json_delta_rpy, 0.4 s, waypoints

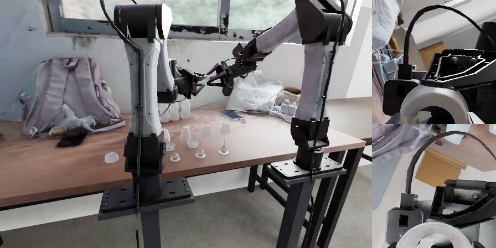R 363 -51 233, 19 93 -33, -90 3 -43, 43. L 360 -25 231, 40 -91 8, -34 -7 94, 37. Camera -369 230 324, 91 -23 -34, -24 -97 0

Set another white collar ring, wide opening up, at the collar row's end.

{"right": {"position": {"x": 0.2, "y": -0.2, "z": 1.0}, "rotation": {"roll": 0.6, "pitch": 0.1, "yaw": 0.6}, "grip": 0.35}, "left": {"rotation": {"roll": 0.0, "pitch": 0.1, "yaw": 0.2}, "grip": 0.61}}
